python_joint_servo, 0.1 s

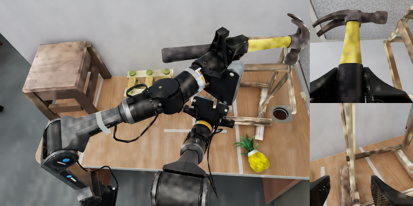R joints -7 74 -15 19 -29 -7, 313 -222 124, 86 -24 -44, -31 -95 -9, 56. L joints -67 92 -89 81 19 13, 298 -278 422, 68 -73 -10, -7 7 -100, 32. Camera -118 -200 862, 50 21 -84, 11 -98 -18
right.servo_j([-0.127, 1.299, -0.253, 0.337, -0.505, -0.128])
right.gripper.move(0.056)
left.servo_j([-1.167, 1.611, -1.554, 1.422, 0.338, 0.222])
left.gripper.move(0.032)

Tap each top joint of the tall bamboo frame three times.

right.servo_j([-0.128, 1.309, -0.256, 0.326, -0.508, -0.118])
left.gripper.move(0.000)
